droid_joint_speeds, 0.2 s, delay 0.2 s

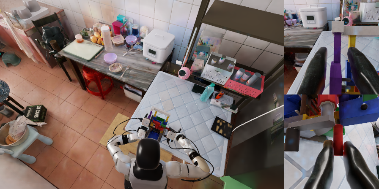R joints -14 -72 23 -19 14 3 13, 304 -161 117, 73 50 -47, 66 -32 68, 13. L joints -60 47 -61 -23 -61 7 54, 364 3 214, 94 -34 -1, -35 -94 -3, 30. Camera -139 36 1199, 57 3 -82, 8 -100 2

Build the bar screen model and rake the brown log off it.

[0.00, 0.00, 0.00, 0.00, 0.00, 0.00, 0.00, 1.00, -0.12, -0.13, 0.04, 0.34, -0.03, -0.02, -0.24, 0.63]
